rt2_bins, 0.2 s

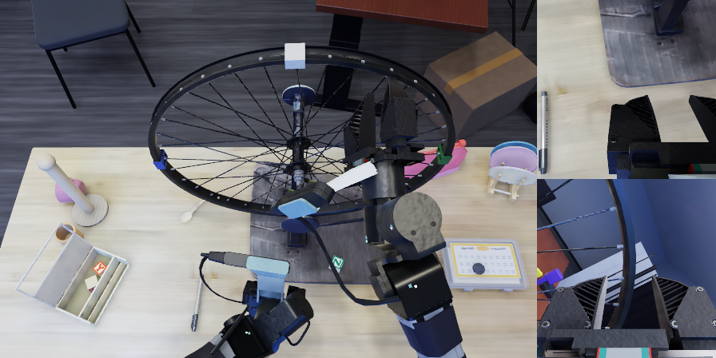R 413 -131 627, 95 4 30, -27 -35 90, 56. L 274 12 123, 70 -10 -70, -14 -99 1, 54. Camera 7 1 1117, 48 3 -88, 2 -100 -3

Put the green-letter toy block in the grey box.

0 128 128 128 128 128 128 107 128 111 127 128 125 120 110
